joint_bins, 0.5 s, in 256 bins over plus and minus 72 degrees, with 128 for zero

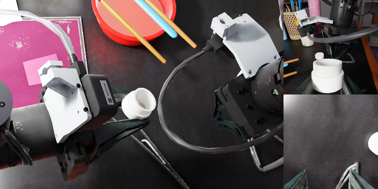R joints -2 83 49 -46 -8 -29, 264 -296 54, 16 14 -98, 46 -88 -5, 50. L joints -54 120 49 67 24 2, 246 -147 117, 20 -98 -7, -98 -20 0, 31. Camera 3 3 713, 39 -25 -89, -15 -97 20

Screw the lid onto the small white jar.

124 148 149 118 135 126 151 123 138 142 127 127 127 49
